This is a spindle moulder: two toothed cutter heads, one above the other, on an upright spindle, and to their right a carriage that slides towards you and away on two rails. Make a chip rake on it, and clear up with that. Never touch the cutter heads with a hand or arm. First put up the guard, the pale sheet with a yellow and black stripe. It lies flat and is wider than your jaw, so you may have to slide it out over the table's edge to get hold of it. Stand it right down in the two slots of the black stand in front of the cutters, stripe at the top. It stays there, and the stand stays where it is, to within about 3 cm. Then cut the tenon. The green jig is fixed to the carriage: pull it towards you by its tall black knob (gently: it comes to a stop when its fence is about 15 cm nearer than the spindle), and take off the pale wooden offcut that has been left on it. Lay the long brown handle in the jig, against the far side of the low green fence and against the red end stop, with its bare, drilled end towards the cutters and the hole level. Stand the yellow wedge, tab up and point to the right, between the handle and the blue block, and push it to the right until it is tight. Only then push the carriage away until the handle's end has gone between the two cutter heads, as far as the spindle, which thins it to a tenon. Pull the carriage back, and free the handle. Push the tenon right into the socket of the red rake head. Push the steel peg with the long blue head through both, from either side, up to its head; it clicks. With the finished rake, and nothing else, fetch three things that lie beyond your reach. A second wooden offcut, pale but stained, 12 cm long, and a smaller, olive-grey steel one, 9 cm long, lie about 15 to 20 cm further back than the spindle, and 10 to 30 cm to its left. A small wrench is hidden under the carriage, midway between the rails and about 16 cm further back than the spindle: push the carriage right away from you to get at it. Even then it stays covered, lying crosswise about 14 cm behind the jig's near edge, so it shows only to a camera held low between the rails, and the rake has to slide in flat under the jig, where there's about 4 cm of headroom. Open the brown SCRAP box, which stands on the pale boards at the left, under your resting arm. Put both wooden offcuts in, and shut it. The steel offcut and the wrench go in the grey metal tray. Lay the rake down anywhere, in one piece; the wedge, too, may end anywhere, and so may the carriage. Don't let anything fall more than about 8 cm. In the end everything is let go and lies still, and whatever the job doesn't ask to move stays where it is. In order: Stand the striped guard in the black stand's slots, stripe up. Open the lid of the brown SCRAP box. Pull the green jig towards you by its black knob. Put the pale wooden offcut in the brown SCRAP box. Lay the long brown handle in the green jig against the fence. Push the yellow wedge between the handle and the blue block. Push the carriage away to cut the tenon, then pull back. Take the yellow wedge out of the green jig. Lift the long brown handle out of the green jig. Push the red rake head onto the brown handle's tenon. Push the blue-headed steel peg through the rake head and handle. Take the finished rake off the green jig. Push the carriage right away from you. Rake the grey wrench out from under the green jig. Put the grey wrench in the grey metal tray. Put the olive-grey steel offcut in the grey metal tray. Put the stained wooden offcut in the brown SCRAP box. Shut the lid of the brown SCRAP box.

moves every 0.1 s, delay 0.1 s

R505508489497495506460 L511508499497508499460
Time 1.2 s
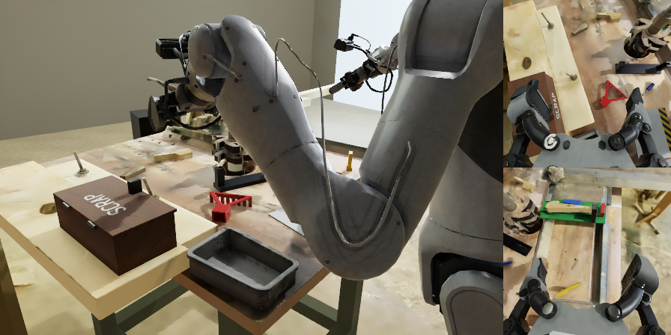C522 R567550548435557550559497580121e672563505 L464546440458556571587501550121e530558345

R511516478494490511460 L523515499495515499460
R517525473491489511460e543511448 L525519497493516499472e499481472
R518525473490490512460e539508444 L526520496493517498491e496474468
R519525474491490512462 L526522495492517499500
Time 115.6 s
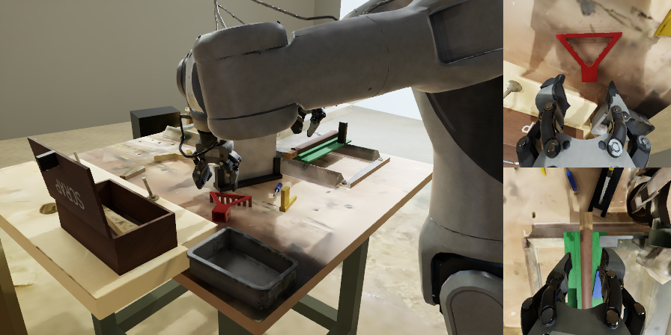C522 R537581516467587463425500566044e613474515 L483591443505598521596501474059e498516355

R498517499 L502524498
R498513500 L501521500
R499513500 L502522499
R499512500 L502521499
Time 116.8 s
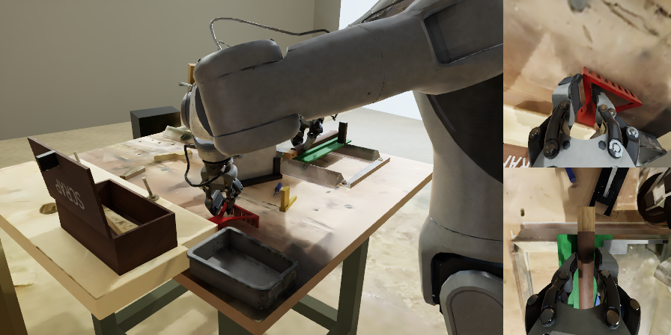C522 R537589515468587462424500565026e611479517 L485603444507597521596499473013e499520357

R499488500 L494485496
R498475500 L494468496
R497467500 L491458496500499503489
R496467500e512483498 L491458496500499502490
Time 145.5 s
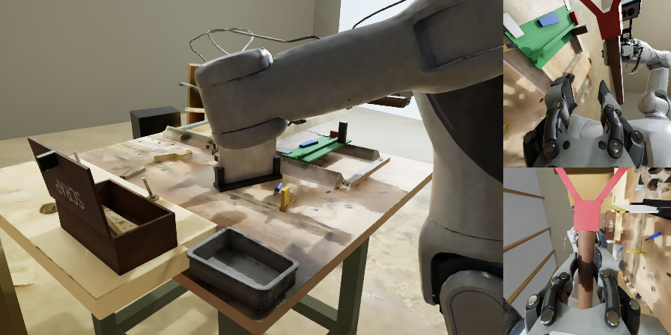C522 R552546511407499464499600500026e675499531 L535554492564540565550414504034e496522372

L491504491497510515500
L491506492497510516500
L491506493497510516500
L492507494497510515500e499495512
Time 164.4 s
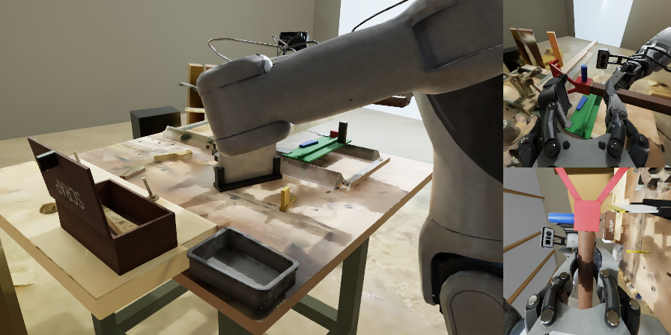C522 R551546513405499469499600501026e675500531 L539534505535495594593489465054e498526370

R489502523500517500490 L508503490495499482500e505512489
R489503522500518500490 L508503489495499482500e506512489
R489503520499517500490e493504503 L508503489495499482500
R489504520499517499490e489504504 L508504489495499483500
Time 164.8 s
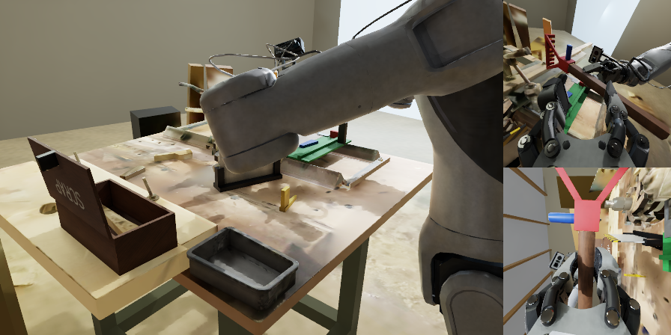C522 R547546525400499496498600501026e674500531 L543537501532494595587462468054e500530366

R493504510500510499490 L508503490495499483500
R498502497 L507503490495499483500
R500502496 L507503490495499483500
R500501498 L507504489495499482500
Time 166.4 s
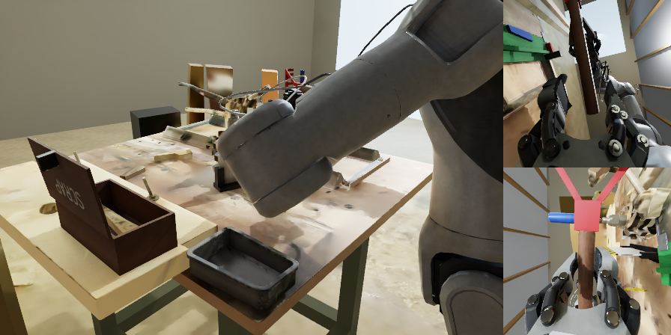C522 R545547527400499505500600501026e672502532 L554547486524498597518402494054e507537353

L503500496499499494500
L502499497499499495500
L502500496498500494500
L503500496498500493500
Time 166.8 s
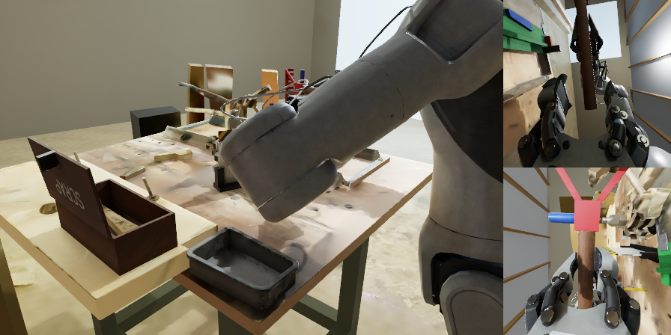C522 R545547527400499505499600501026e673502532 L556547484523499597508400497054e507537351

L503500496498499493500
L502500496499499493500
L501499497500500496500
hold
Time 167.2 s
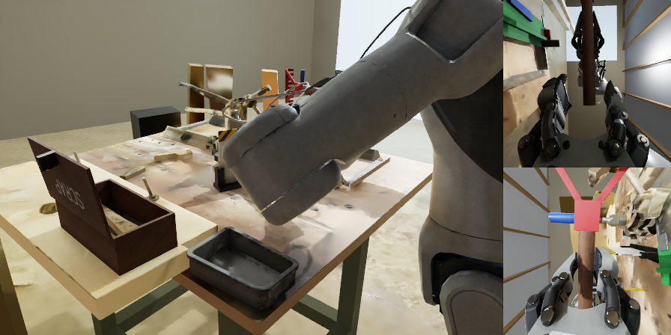C522 R545547527400499505499600501026e673502532 L557548483522499598500400499054e508538351

hold
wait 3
L501497513
L502497523500501499500
L502495525
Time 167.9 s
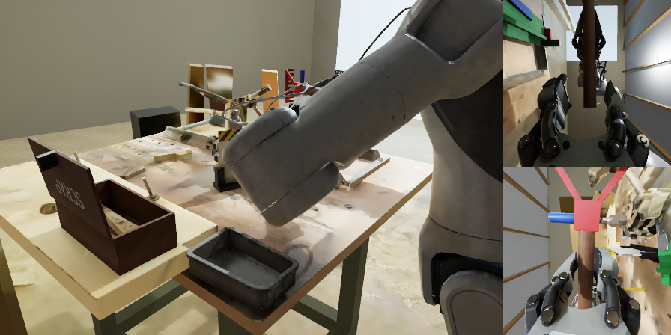C522 R545547527400499505499600501026e673502532 L557548487523499597499400499054e508540353

L500496515
L501497512
L502499513
L502499513
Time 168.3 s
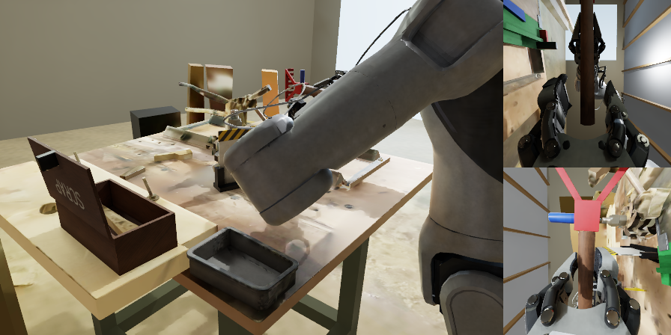C522 R545547527400499505499600501026e673502532 L558547493523499597499400499054e508543359

L501499508
L501499506
L501499506
L501499507
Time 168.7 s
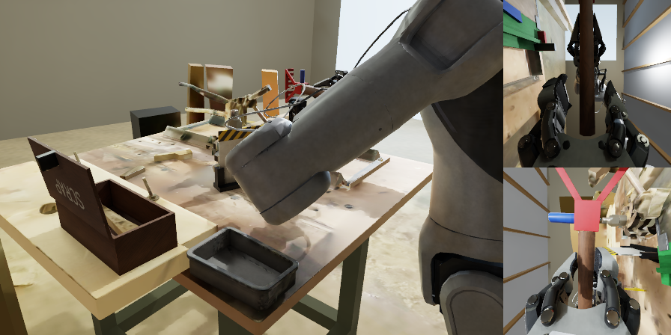C522 R545547527400499505499600501026e673502532 L559547496523499597499400499054e508545363

L501500507
L501499507
L501499507
L501499505
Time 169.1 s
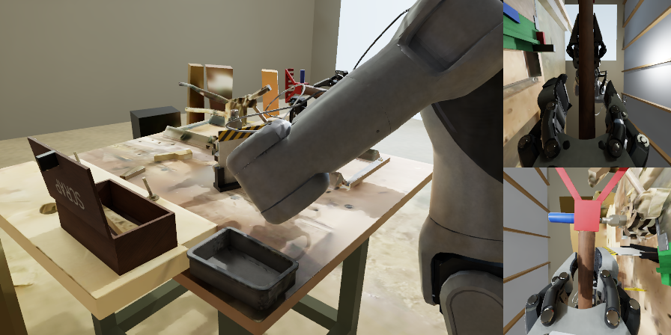C522 R545547527400499505499600501026e673502532 L559547498523499597499400499054e508546365

L500500502
hold
L499500501500500500460
L499500501500500500460
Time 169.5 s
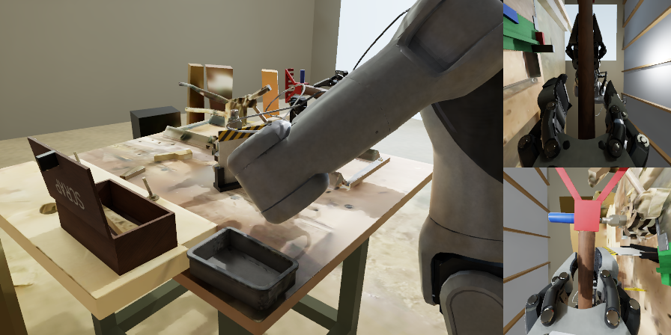C522 R545547527400499505499600501026e673502532 L559547498523499597499400499041e508546366

L500500501500500500460
L500499500501500500475
L500499500501500500475
L500499501500500500475
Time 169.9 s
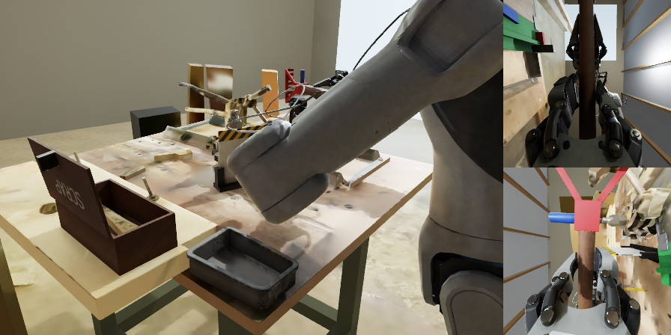C522 R545547527400499505499600502026e673502532 L559547498523498597498400499025e508546366

hold
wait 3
R500500500500500500527
R500500500500500500527
R500500500500500500522
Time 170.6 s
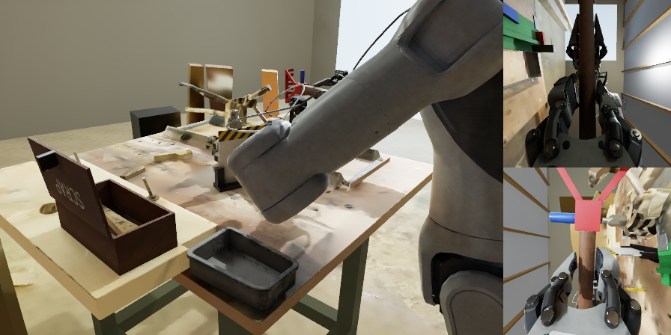C522 R545547527400499505499600501046e673502532 L559547499523499597498400499025e508546366

R500500500500500500506
hold
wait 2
R515501500
R530501499501500499500
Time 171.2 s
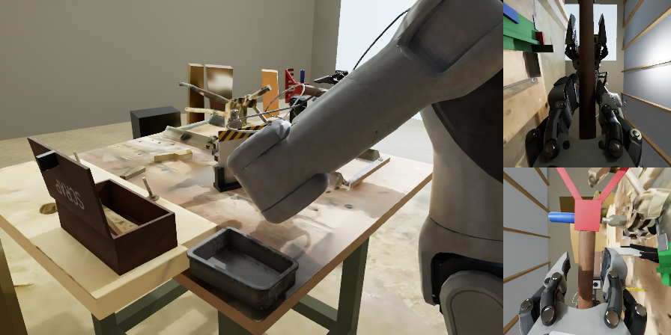C522 R547547526400499504499600502051e676503530 L559547499523499597498400499025e508546366

R533501503
R524502506506503498500
R518506508511504495500
R513507508513505493500
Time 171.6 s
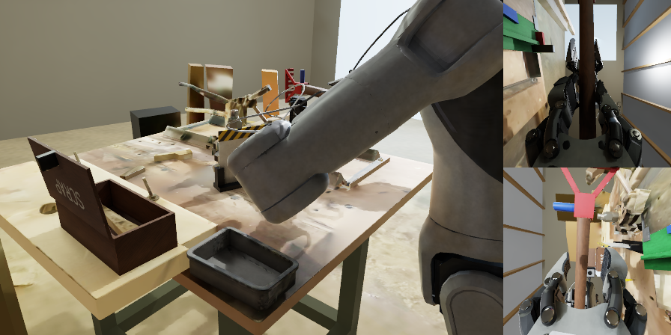C522 R558550527400505506506599511051e689508524 L559547499523499597498400499025e508546366

R511507509514505493500
R510507507515504493500
R510508508515505492500
R510509507514505492500
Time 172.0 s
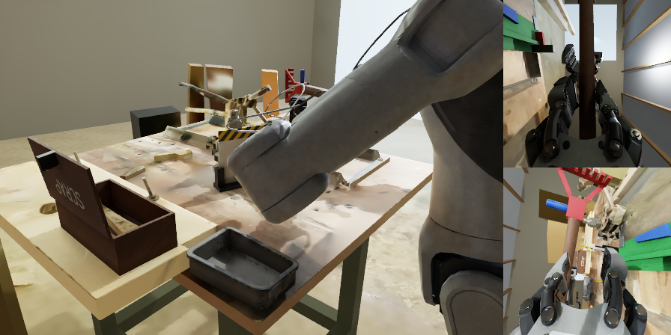C522 R562554529402516514519593533051e696513519 L559547499523499597498400499025e508546366

R509508507514504493500
R509508507515504493500
R510509507515504492500
R510510506514504492500
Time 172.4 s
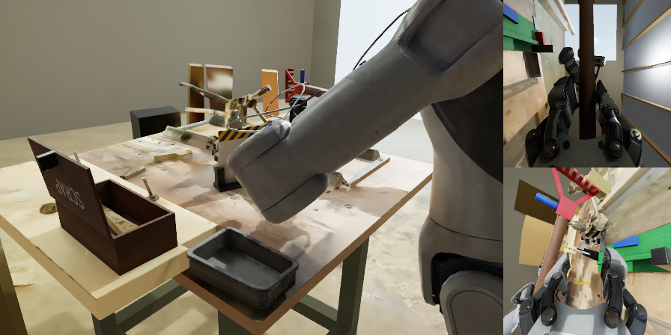C522 R566558532406523523532580551051e699516516 L559547499523499597498400499025e508546366

R510510506515504492500
R510511505515504492500
R510511505514504492500
R510512504514504491500
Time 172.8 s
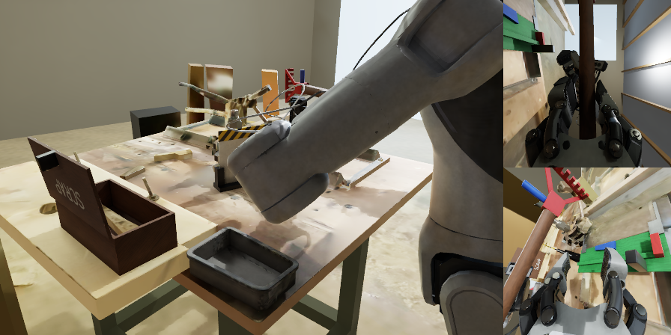C522 R570562535410527535544562565051e700517515 L559547499523499597498400499025e508546366

R509512504515503491500
R509512503515503491500
R509513503514503491500
R508513502514503491500
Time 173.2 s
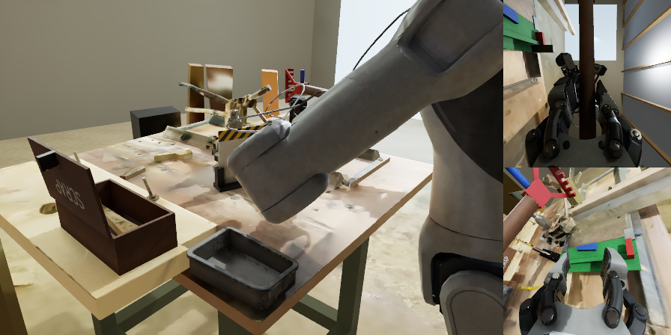C522 R574566538416529547555540573051e698514517 L559547499523499597498400499025e508546366

R509513503515503491500
R504509499508500494500
R504508499507500495500
R506507503510502494500
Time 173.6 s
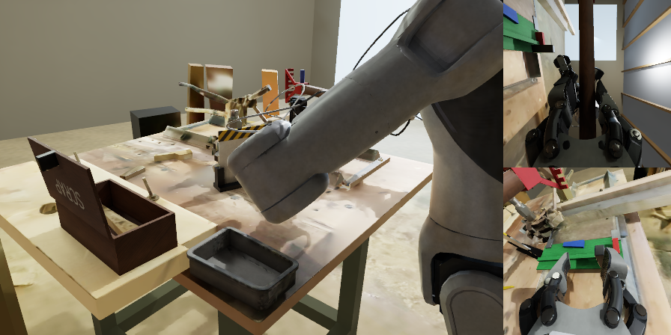C522 R577569539421528554560523576051e692511522 L559547499523499597498400499025e508546366

R506509502509502493500e479490514
R503507501505501496500e486493509
R501504501505500497500
R503505503506501497500
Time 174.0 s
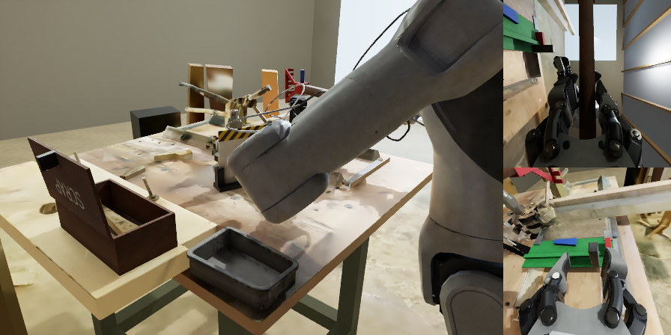C522 R578571540424527559563511577051e687509526 L559547499523499597498400499025e508546366

R504506502506501496500
R504507502506501496500
R504505503506501496500
R502505502503501497500
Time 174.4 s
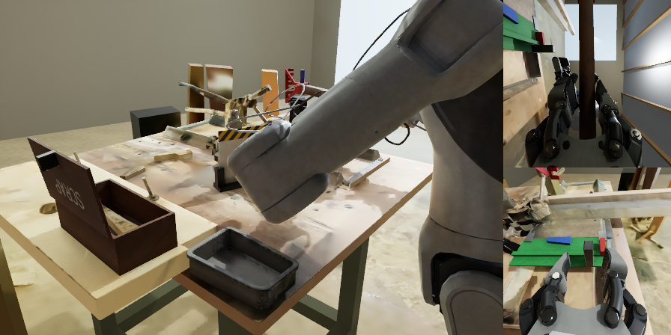C522 R580573540426526562565501576051e683509528 L559547499523499597498400499025e508546366

R500502501e493497504
hold
hold
hold
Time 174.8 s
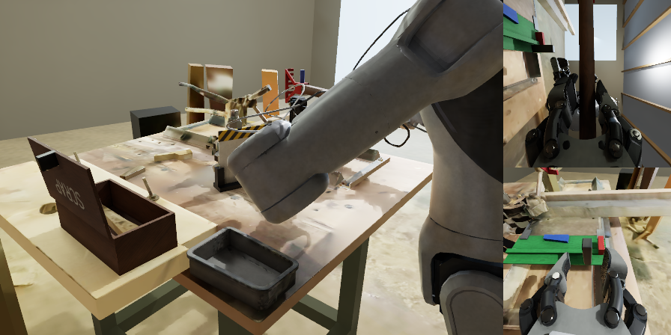C522 R580574540427527563565501576051e680508529 L559547499523499597498400499025e508546366

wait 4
R492509508
R483517515501500500500
R481515514
R483510511
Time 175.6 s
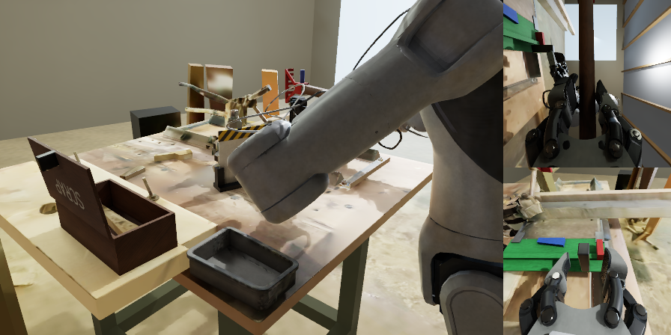C522 R575578546427526563566500575051e674509532 L559547499523499597498400499025e508546366

R491504506500500500460e482495506
R497502501500500500460e489495503
R498500498501499500461
R500500500501500500480
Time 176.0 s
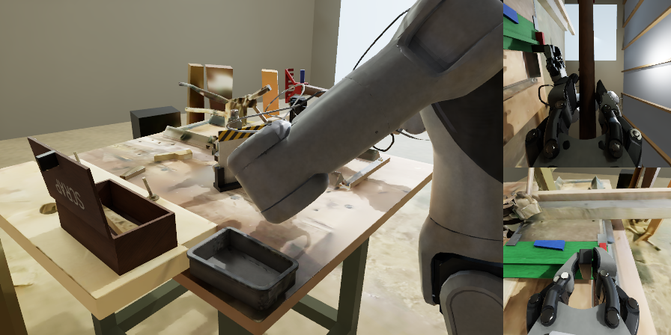C522 R573579547427526563565500576020e669508533 L559547499523499597498400499025e508546366

R501500501500500500481
R501500501500500500481
R501500501500500500481
R489500511
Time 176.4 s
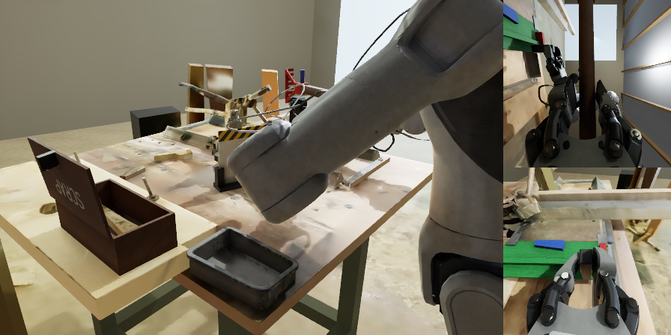C522 R573579547427525563565500576020e668508534 L559547499523499597498400499025e508546366

R478500521
R476500522
R477500521e474491504
R475500523e471490504
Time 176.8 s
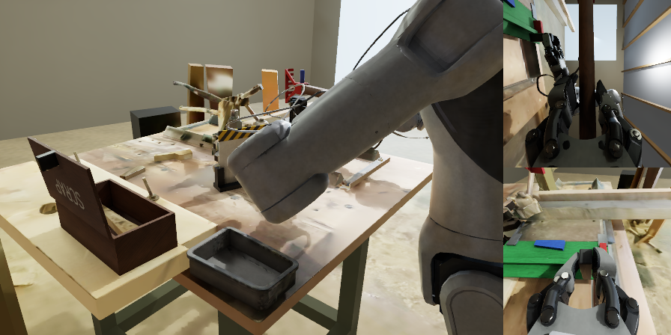C522 R564579554427525563565501576020e662506535 L559547499523499597498400499025e508546366

R477500522
R477500521
R475500523
R477500522
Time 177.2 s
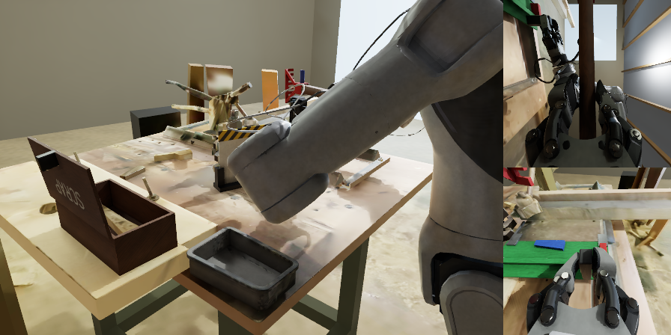C522 R554579563426526563565500576020e652504536 L559547499523499597498400499025e508546366

R477500521
R475500523e474497499
R477500521e475496498
R477500521
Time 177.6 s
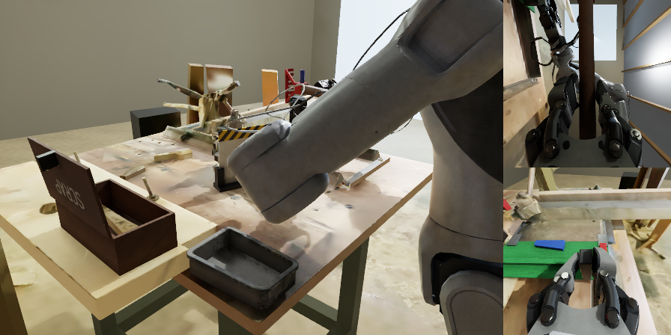C522 R545579571426525563565500576020e644504535 L559547499523499597498400499025e508546366

R476500523
R479500520
R483500517
R485500515
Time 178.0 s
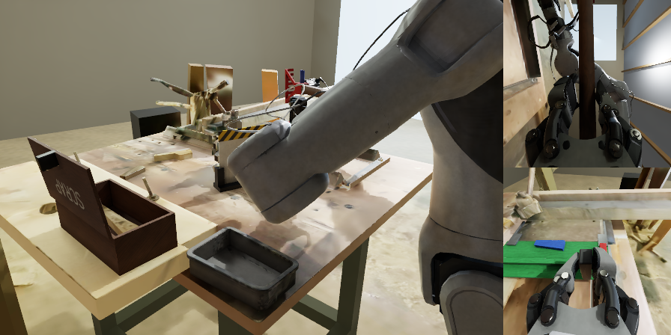C522 R536579578426526563565500576020e636504534 L559547499523499597498400499025e508546366

R486500514e481499496
R493500509e485496496
R494500507
R493500508
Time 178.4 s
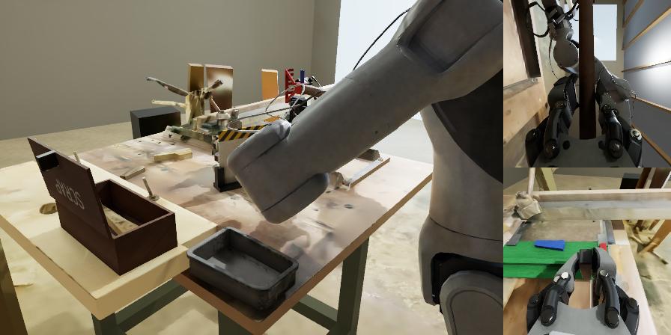C522 R532579582426525563565500576020e631504533 L559547499523499597498400499025e508546366

R493500508
R496500506
R497500505
R496500506e490497496
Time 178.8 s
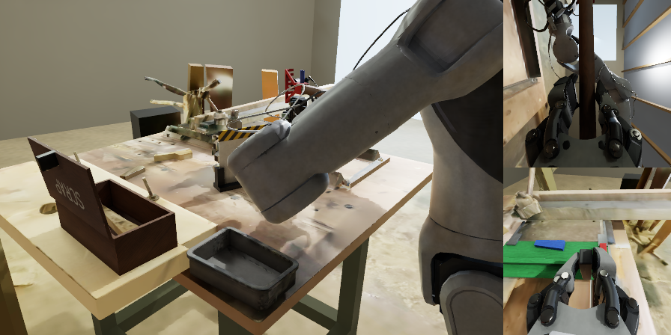C522 R530579584426526563565500576020e628504532 L559547499523499597498400499025e508546366

R496500506e488496496
R496500506
R496500505
R498500504
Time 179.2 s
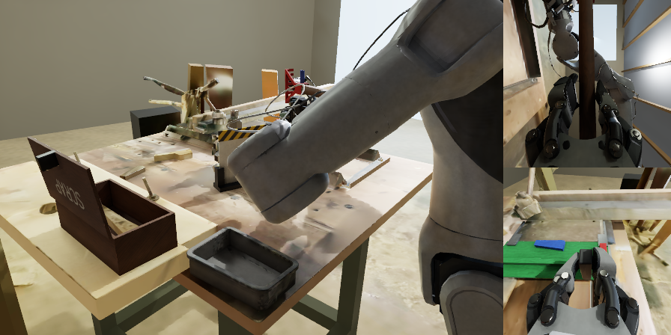C522 R528579585426526563565500576020e625504532 L559547499523499597498400499025e508546366

R500500502
hold
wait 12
R501500502500501500531
R501500502500501500531
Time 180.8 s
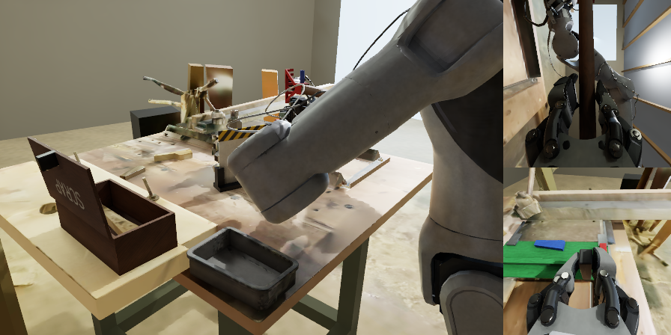C522 R528579586427525563565500576024e625504531 L559547499523499597498400499025e508546366

R500501501500500500525
R500501500500500500508
hold
R500502499
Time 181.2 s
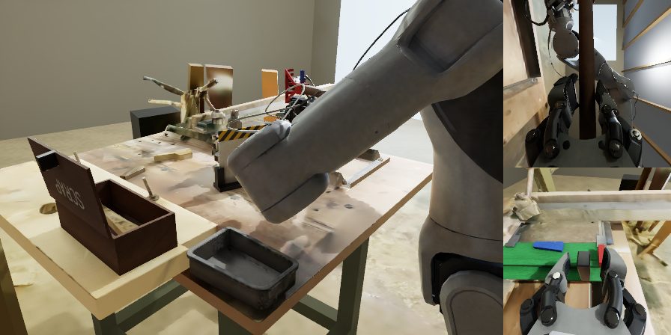C522 R528578586427525563565500576049e626503532 L559547499523499597498400499026e508546366

R500502499
R500502499
R511498490
R523494480500499499500
R526493479
R522494485504493499500
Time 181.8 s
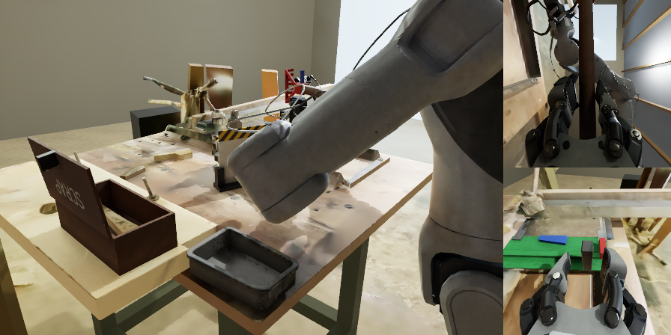C522 R534577580426526563565499576049e630500533 L559547499523499597498400499026e508546366

R517497487507488498500
R517501492508487496500
R514500492509485496500
R514500493510485496500
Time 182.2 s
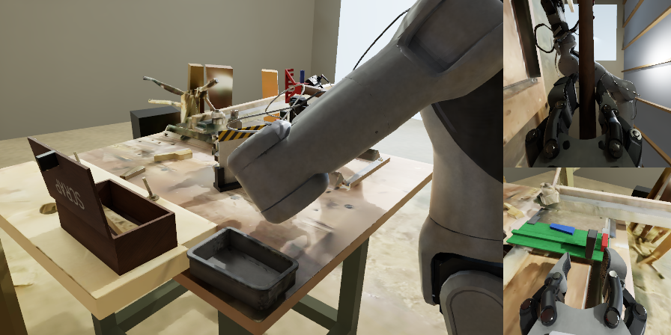C522 R539576575415522549547487587049e635496533 L559547499523499597498400499026e508546366

R515501493509486496500
R515501492509486497500 L501507502496499506490
R514500493510486497500 L501514504492498513490
R514501494510486496500 L504514504491499515490
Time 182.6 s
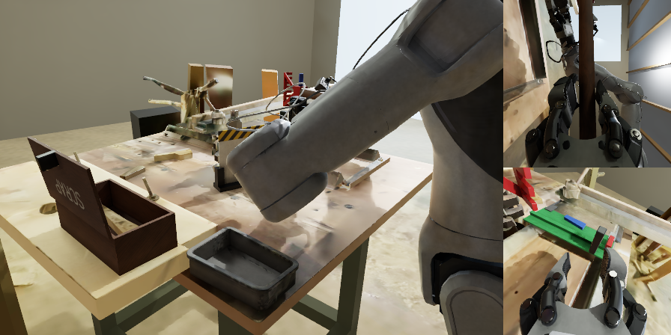C522 R544576570407520532526472593049e636494533 L559551500521507597508400506026e508545368

R512500494510486497500 L504513504491499515490
R511501493511487497500 L504513505491499514490
R511502493512488497500 L504513505492499514490
R510502492513488497500e502500501 L504513505492499515490
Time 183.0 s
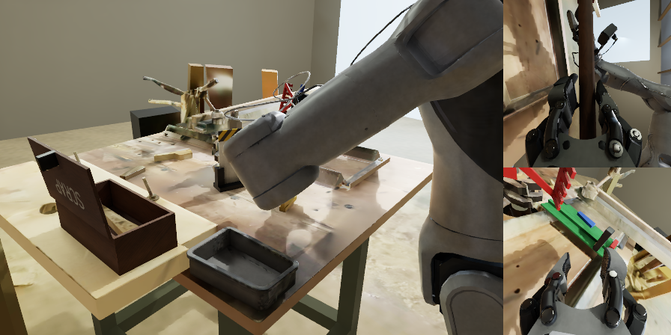C522 R549576566403520516506457590049e636493533 L559557501515525596529406520026e507545374

R509502492513489497500e502500501 L504514504491499515490e503505521
R510501494513490499470 L504513505491498515490e504505523
R510502494514490499470 L503513506491498514490
R508505492515491498481 L504514506491499514490
